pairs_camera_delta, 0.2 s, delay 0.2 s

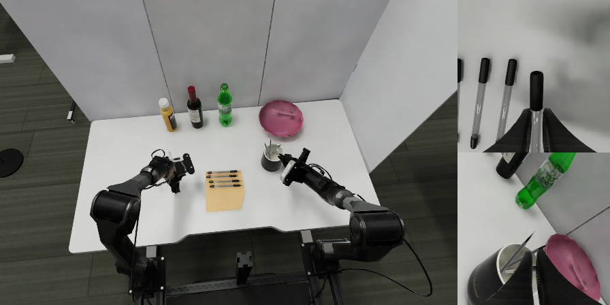R 193 17 1002, -58 -49 65, 47 -85 -22, 3. L -211 100 1099, 1 26 97, 36 90 -24, 8. Camera 1063, -2 -49 -87

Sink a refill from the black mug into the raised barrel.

R: position x=-43 y=-33 z=-86 rotation rx=+5.2 ry=+1.9 rz=+3.0 grip=-3 | L: position x=+72 y=-22 z=-52 rotation rx=+22.1 ry=+17.1 rz=-24.3 grip=-8
